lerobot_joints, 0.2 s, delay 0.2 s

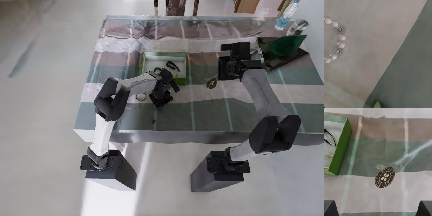R joints 4 85 79 -42 -1 -1, 375 -274 210, 67 7 -74, 10 -99 0, 30. L joints -38 123 91 -46 4 20, 323 50 13, 11 -18 -98, -86 -52 0, 48. Camera -181 8 886, 49 1 -87, 2 -100 0
{"right_j1.pos": 4.3, "right_j2.pos": 84.8, "right_j3.pos": 79.1, "right_j4.pos": -42.0, "right_j5.pos": -0.9, "right_j6.pos": -1.1, "right_grip.pos": 41, "left_j1.pos": -38.5, "left_j2.pos": 123.2, "left_j3.pos": 90.6, "left_j4.pos": -46.0, "left_j5.pos": 4.0, "left_j6.pos": 19.9, "left_grip.pos": 64}

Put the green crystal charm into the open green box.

{"right_j1.pos": 4.3, "right_j2.pos": 84.8, "right_j3.pos": 79.1, "right_j4.pos": -42.0, "right_j5.pos": -0.9, "right_j6.pos": -1.1, "right_grip.pos": 42, "left_j1.pos": -38.6, "left_j2.pos": 123.5, "left_j3.pos": 91.0, "left_j4.pos": -46.5, "left_j5.pos": 3.7, "left_j6.pos": 19.8, "left_grip.pos": 6}
